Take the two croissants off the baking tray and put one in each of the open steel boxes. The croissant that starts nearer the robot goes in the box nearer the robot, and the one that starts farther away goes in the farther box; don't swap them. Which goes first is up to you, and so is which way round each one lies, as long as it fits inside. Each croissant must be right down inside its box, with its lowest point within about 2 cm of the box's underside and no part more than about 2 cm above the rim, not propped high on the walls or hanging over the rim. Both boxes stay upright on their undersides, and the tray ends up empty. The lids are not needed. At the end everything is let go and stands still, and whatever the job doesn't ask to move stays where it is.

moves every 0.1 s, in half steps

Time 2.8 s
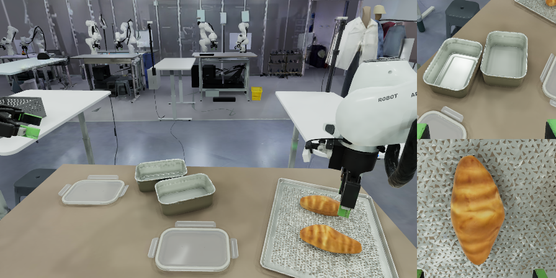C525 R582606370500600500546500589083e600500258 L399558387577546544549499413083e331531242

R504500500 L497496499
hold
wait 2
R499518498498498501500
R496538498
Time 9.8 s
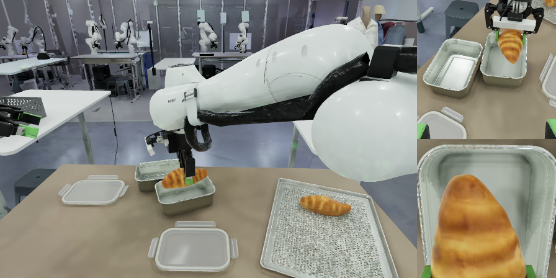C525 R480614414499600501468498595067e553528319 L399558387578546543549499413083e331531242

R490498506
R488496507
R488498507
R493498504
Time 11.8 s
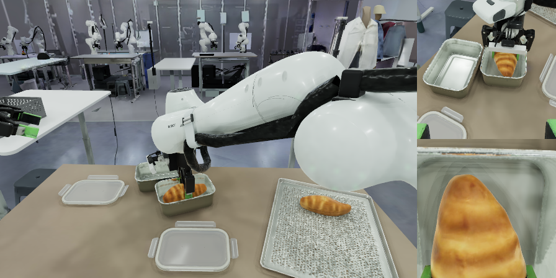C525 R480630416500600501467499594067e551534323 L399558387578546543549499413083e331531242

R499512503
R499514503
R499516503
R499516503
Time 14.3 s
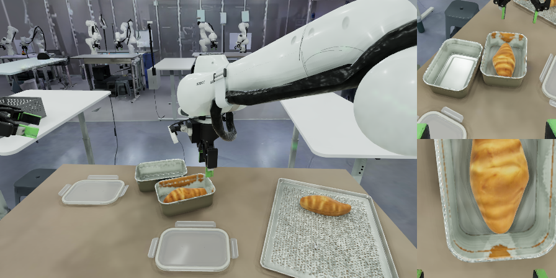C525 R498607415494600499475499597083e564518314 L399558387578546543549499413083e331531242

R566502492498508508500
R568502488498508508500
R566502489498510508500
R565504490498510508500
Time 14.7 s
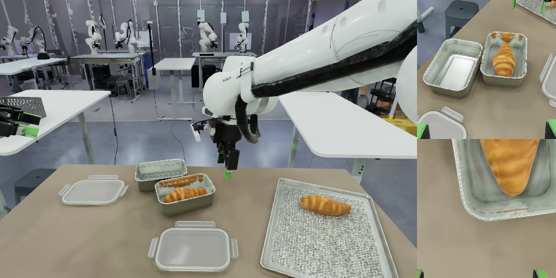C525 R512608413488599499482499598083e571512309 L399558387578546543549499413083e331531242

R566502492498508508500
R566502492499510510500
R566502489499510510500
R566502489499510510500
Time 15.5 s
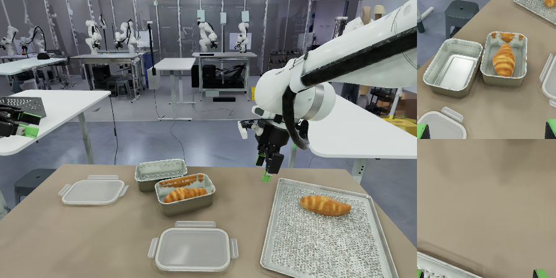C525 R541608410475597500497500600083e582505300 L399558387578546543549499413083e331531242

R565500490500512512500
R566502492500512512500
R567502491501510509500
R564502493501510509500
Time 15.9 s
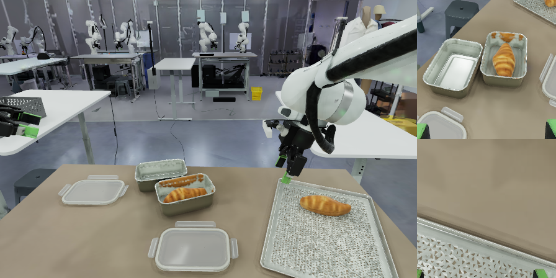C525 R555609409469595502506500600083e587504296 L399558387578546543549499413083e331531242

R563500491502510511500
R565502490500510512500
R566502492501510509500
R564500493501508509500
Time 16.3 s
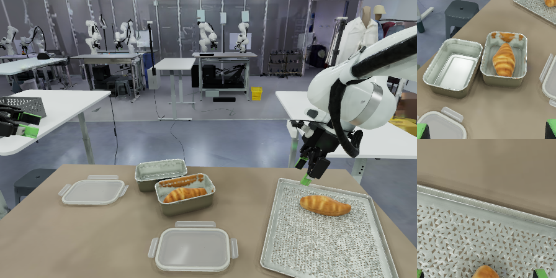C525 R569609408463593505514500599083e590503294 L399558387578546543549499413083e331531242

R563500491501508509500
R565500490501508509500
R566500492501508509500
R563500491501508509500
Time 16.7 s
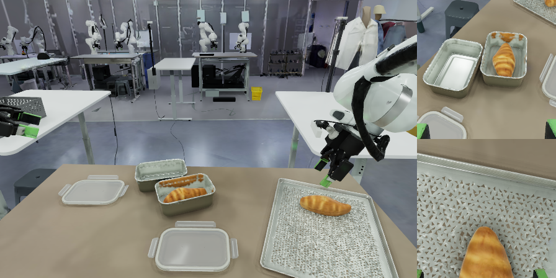C525 R584609406458591508520500598083e593502292 L399558387578546543549499413083e331531242

R566500492501508509500
R561500492501508506500
R535500495
R526500496500502504500
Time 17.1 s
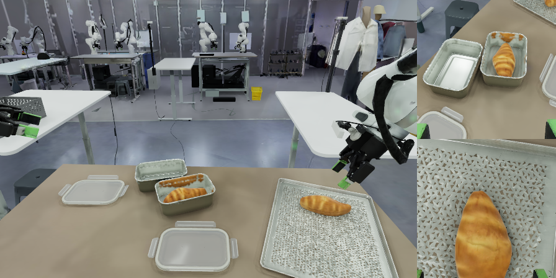C525 R595610405456589511525500597083e595502292 L399558387578546543549499413083e331531242

R528500496
R543500497500504504500
R528500499
R514500500
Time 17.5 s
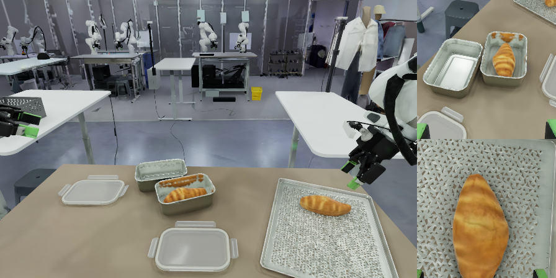C525 R601610404454588512526501596083e597502292 L399558387578546543549499413083e331531242

R514500500
R519500500501502502500
R516500499
R512500500
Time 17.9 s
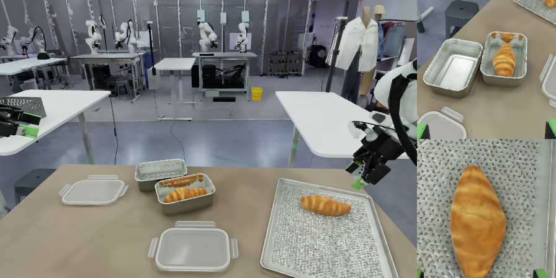C525 R605610404454588513527500596083e597502293 L399558387578546543549499413083e331531242

R513502499
R513500499499500503500
R509500499
hold
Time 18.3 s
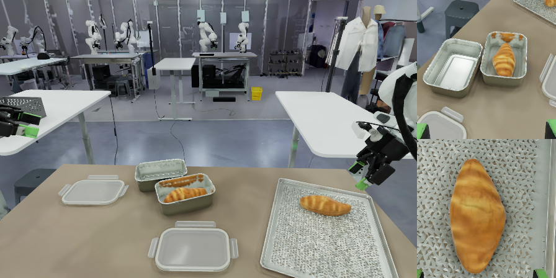C525 R607610404454588512527501596083e598503293 L399558387578546543549499413083e331531242

hold
hold
R489516505
R479532508501496502500
R470552512500492500500
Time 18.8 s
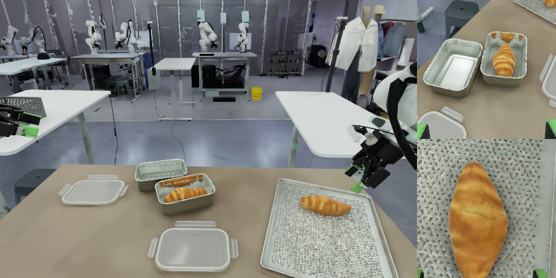C525 R604614404453587511525501597083e597504296 L399558387578546543549499413083e331531242

R466558514500490500500
R466558514502492499500
R471552511503494501500
R482534504
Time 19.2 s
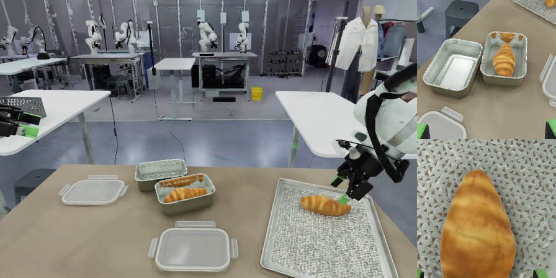C525 R597626407452587509519501598083e596506303 L399558387578546543549499413083e331531242

R486526504
R486524504
R483528503
R488524503
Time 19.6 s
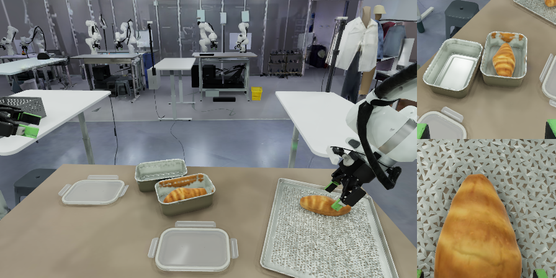C525 R594631407452587509519501598083e595508306 L399558387578546543549499413083e331531242

R492512503
R494510501
R495512503
R494514501
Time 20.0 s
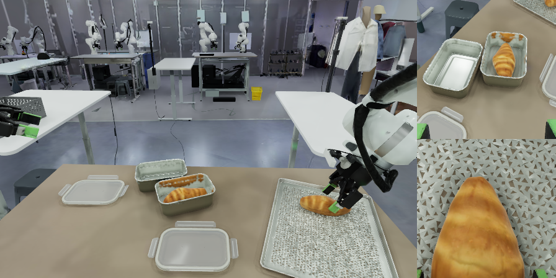C525 R593634407452587509519500598083e595508308 L399558387578546543549499413083e331531242

R494514501
R492512503
R495508503
hold
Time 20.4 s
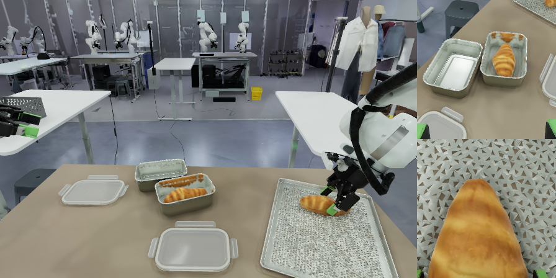C525 R592636408452587509519500598083e594509309 L399558387578546543549499413083e331531242

hold
hold
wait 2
R502500499500500500460
R502498499500500500460
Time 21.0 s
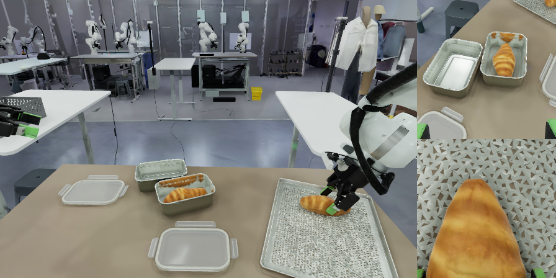C525 R592636408452587509519500598076e594509309 L399558387578546543549499413083e331531242

R502498499500500500460
R499498498500498500460
R508482497500498500460
R514464496498500501460
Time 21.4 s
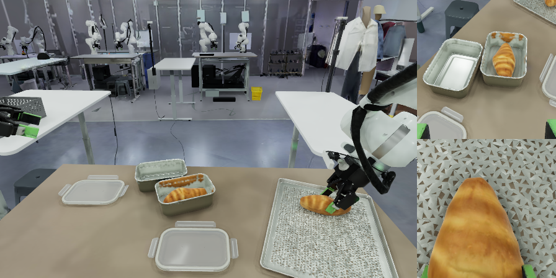C525 R593634408452587509519500598067e595509308 L399558387578546543549499413083e331531242

R523442495498500501460
R523436495
R513434499
R503434501
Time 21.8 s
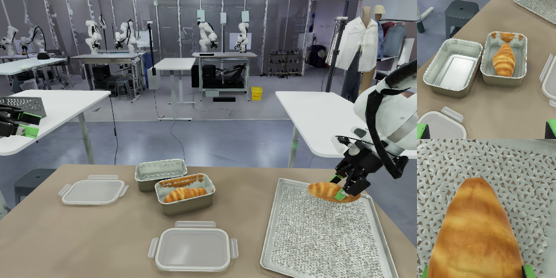C525 R596620407452587509518500598067e596506301 L399558387578546543549499413083e331531242

R480442506
R463450509
R445470513501500497490
R440482517
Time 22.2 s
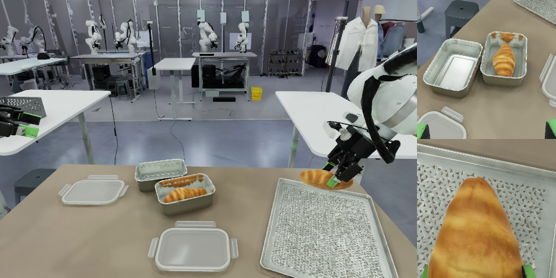C525 R587611410452587509518500598067e594504298 L399558387578546543549499413083e331531242

R437494516
R438498518500498500490
R439500519
R437502520
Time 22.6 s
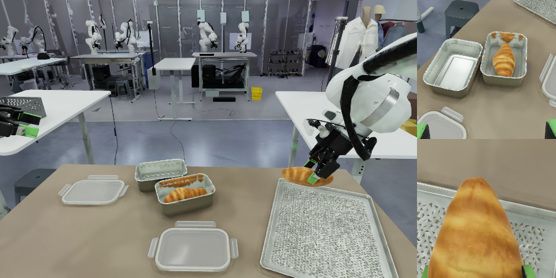C525 R574611413452587508517500599067e591504299 L399558387578546543549499413083e331531242

R435502520502500499490
R435500520
R437500520
R437500520502498499490
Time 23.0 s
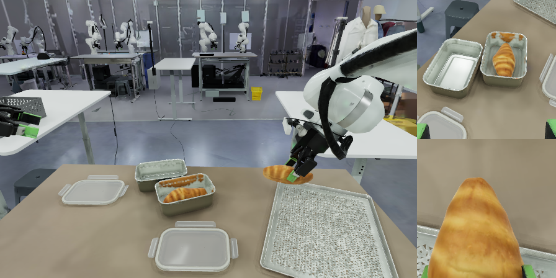C525 R559611416452587509516499599067e588505301 L399558387578546543549499413083e331531242

R437500520
R436500519
R437502520501500502490
R436502522
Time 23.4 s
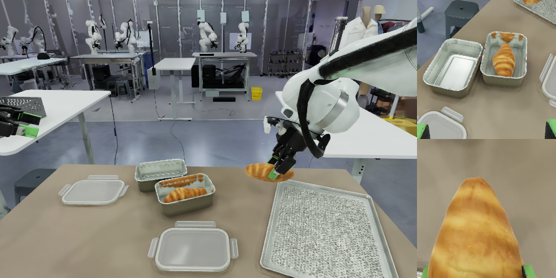C525 R546611420452587509515498599067e585507304 L399558387578546543549499413083e331531242

R436502522502498499490
R435500520
R436498519
R437500520502500499490
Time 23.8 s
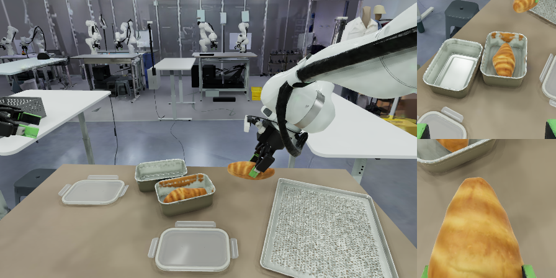C525 R531611423452587509514497599067e581509308 L399558387578546543549499413083e331531242

R438502522
R436502522502498499490
R437500520
R437500520
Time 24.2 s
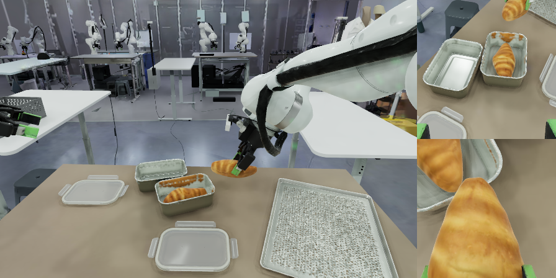C525 R518612427452587510513496599067e577513313 L399558387578546543549499413083e331531242

R436500519500498500490
R435502520
R436500522502500499490
R436500522
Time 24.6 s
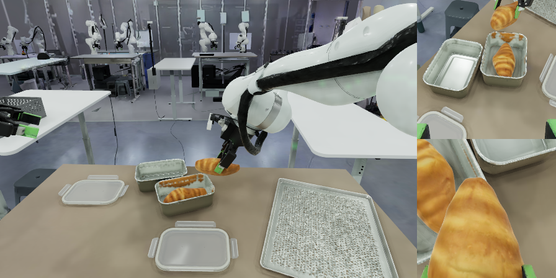C525 R504612430452587510512495599067e572517317 L399558387578546543549499413083e331531242

R435500520502498499490
R436500522
R438500522
R436500522502500499490
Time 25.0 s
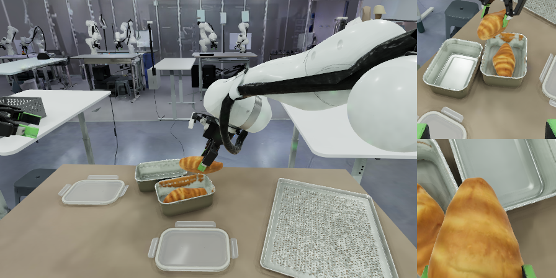C525 R490612434452587510510495599067e566523322 L399558387578546543549499413083e331531242

R435500520
R435500520500498500490
R436500522
R437500520
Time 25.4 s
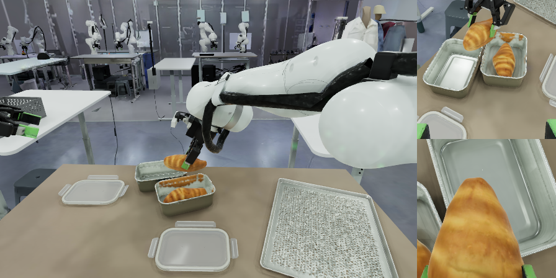C525 R476612437452587510509494599067e561531327 L399558387578546543549499413083e331531242

R435500520502500499490
R436500519
R464500513
R472500513
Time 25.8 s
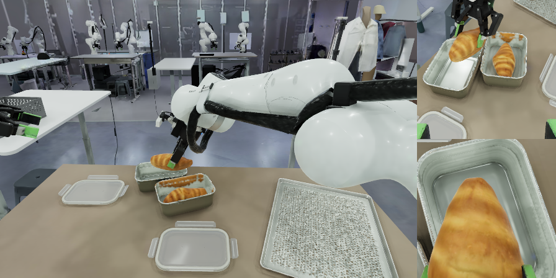C525 R465613440452587510509494599067e555540330 L399558387578546543549499413083e331531242

R470496512
R460498511
R471504511
R485500510502498499490
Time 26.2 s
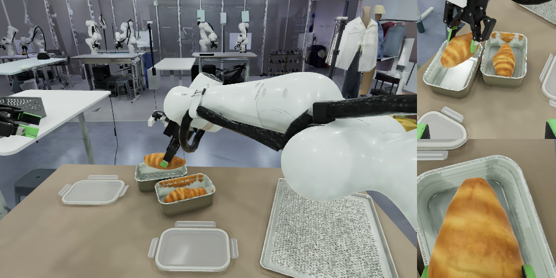C525 R459613442452587510509493599067e552547333 L399558387578546543549499413083e331531242

R485496507
R484498505
R484502505
R487500506
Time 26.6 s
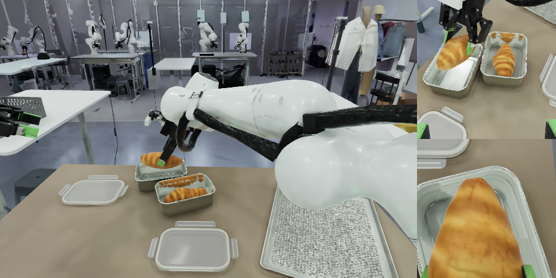C525 R456613443451587510508493599067e550551334 L399558387578546543549499413083e331531242

R487498506
R487500506
R493502504
hold
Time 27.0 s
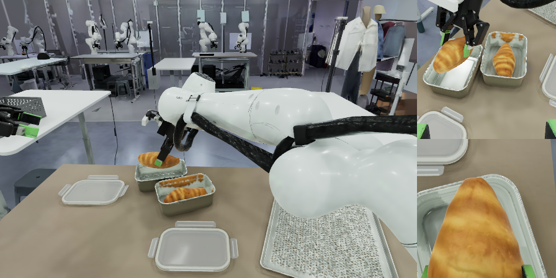C525 R453613443451587510508493599067e549555335 L399558387578546543549499413083e331531242

hold
hold
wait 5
R498514501
R497528502
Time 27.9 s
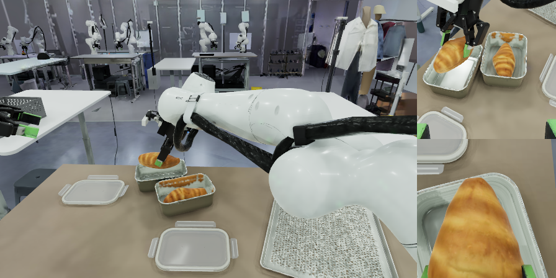C525 R454614443452587510508493599067e549556335 L399558387578546543549499413083e331531242

R497546507502502499490
R496546509
R499532506
R498522504
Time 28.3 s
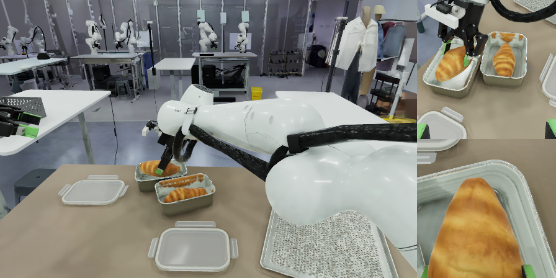C525 R453622444453588511509493599067e548560336 L399558387578546543549499413083e331531242

R498520504
R498524504
R498520504
R497510502
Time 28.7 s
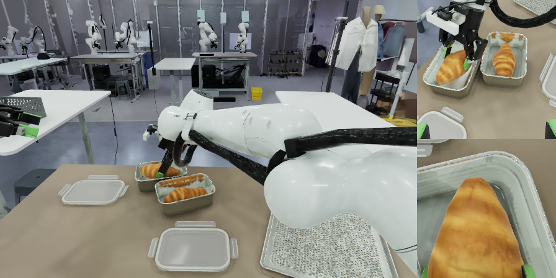C525 R453627445453588511509492599067e547562336 L399558387578546543549499413083e331531242

R498508504
R498512504
R499516503
R498512501
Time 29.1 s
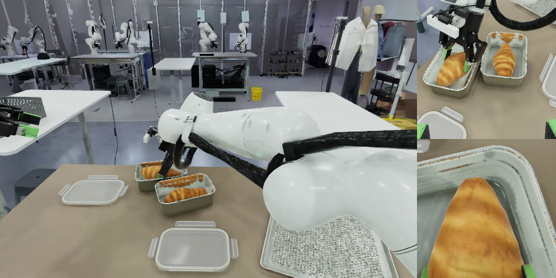C525 R454629445453588511509492599067e547563336 L399558387578546543549499413083e331531242

R498506501
hold
hold
hold
R498500501501500502517
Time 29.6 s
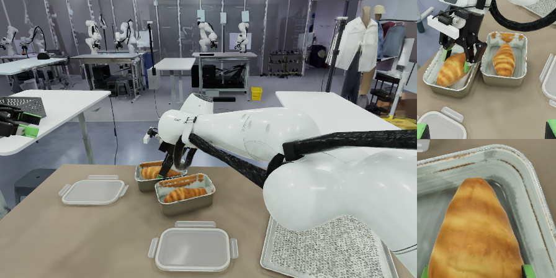C525 R453629445453587511509492599067e547563336 L399558387578546543549499413083e331531242

R498500501501500502517
R500500500501500502517
R502498499500500500512
R503482498
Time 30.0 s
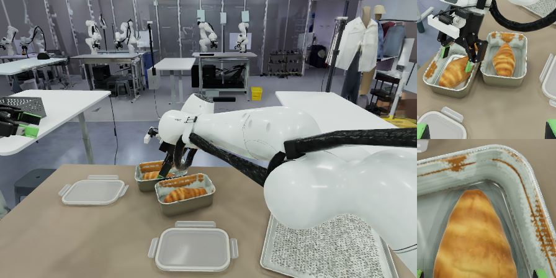C525 R453629445452587512509492599083e548561336 L399558387578546543549499413083e331531242

R501466494
R512444493
R524438490
R539434490
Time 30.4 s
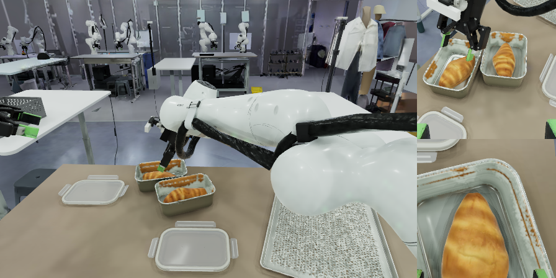C525 R456617444452587512509492599083e550553334 L399558387578546543549499413083e331531242

R543436490
R539448490
R533460493
R517484497
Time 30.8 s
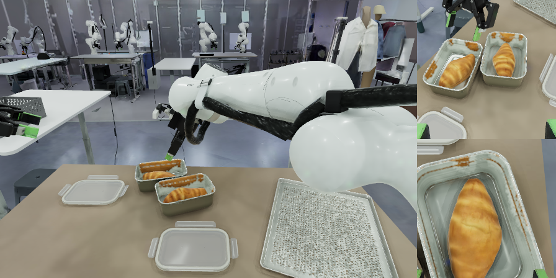C525 R464606443453587512509492599083e554542332 L399558387578546543549499413083e331531242

R506498499
R499506498
hold
hold
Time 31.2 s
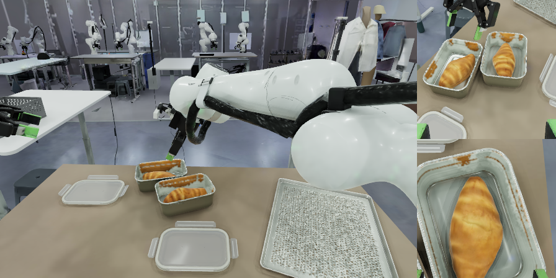C525 R464606442453587511509492599083e555541331 L399558387578546543549499413083e331531242

hold
hold
hold
hold
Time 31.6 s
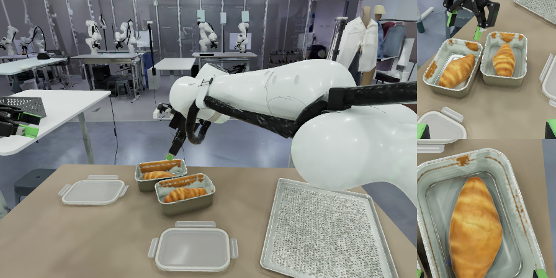C525 R464607443452587512509492599083e555541331 L399558387578546543549499413083e331531242

hold
hold
hold
hold
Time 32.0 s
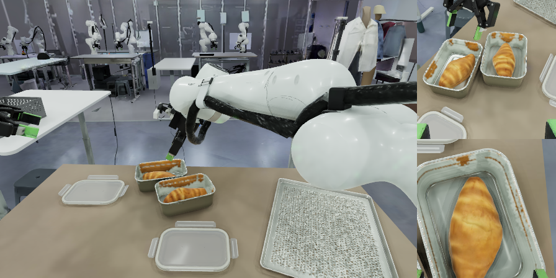C525 R464607443452587512509492599083e555541331 L399558387578546543549499413083e331531242

hold
hold
hold
hold
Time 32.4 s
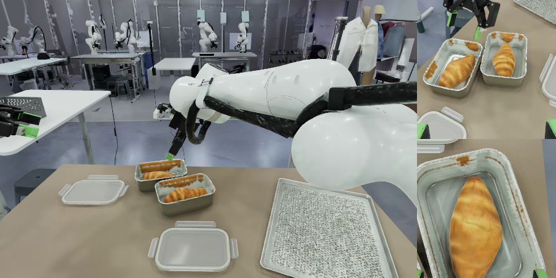C525 R464607443452587512509492599083e555541331 L399558387578546543549499413083e331531242

done
